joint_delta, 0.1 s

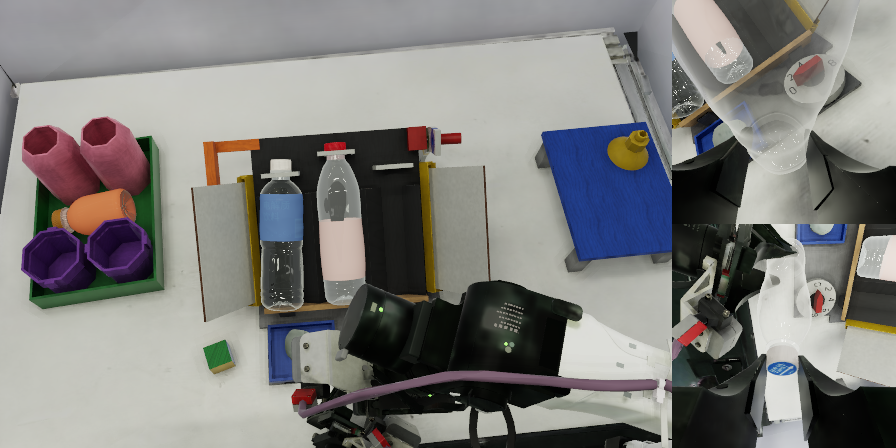R joints 66 89 94 -77 -1 -20, 130 -37 227, 12 28 -95, 99 -6 11, 29. L joints -91 97 19 57 -63 2, 146 13 72, 88 -44 -16, -47 -81 -36, 51. Camera 5 46 888, 43 -3 -90, -10 -99 -2

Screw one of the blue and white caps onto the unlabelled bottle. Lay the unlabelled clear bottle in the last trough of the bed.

R489515514494491558471 L498503497508499498460
